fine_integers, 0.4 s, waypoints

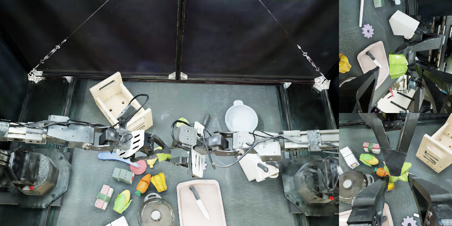R 36 22 210, 5 81 -58, 100 -7 -1, 30. L 33 46 221, 6 -82 -57, -4 -57 82, 58. Camera -238 18 1021, 45 1 -89, 3 -100 0
3579,2230,20951,-17182,-15965,-8753,2952,3277,4647,22150,21729,-103,899,5840

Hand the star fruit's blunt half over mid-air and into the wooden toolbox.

3580,2218,20935,-17171,-15979,-8752,0,3557,3659,21812,21633,-94,947,5840
